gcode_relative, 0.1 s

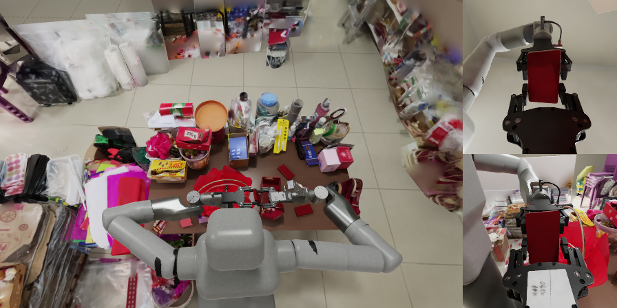R 252 -128 308, 3 100 -2, 100 -3 -2, 53. L 252 -96 331, -4 -99 9, 100 -5 -3, 50. Camera -99 14 1334, 49 -3 -87, -6 -100 -1

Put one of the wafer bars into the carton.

T1 G91 G1 X0.1 Y0.2 Z0.6 A0.3 B-0.4 C0.1 S47.3
T2 G91 G1 X-0.1 Y-0.1 Z0.5 A0.0 B0.0 C0.0 S46.6
